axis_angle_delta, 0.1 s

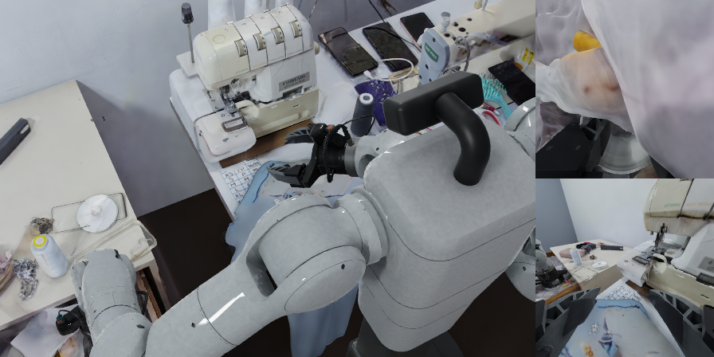R 361 54 121, 69 61 -40, 66 -75 0, 78. L 271 528 -153, 1 28 -96, 100 -1 1, 30. Camera -357 428 1178, 52 -25 -81, -43 -90 0

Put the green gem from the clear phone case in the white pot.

right position: 0.0 0.0 0.0; rotation: 0.27 -0.43 0.86 0.1; gripper: 7.9
left position: 0.0 -0.1 -0.1; rotation: -0.03 0.53 -0.85 0.3; gripper: 4.2
